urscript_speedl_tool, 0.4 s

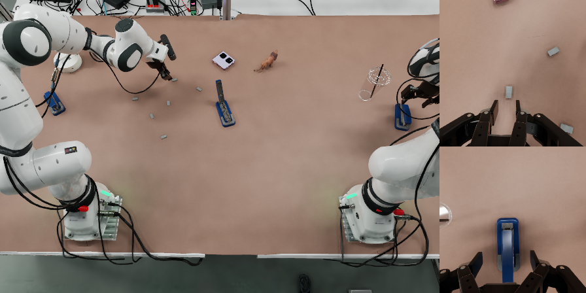R 805 1055 674, 0 100 0, 97 0 -23, 80. L -247 1090 861, 27 96 11, 38 0 -92, 32. Camera 1137, -1 91 42, 100 1 0

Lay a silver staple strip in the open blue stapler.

speedl(in_tool([0.000, 0.000, 0.000, 0.00, 0.00, 0.00]), a=5) # right
rq_move(26) # right
speedl(in_tool([0.022, 0.001, 0.047, -0.03, 0.00, 0.10]), a=5) # left
rq_move(144) # left
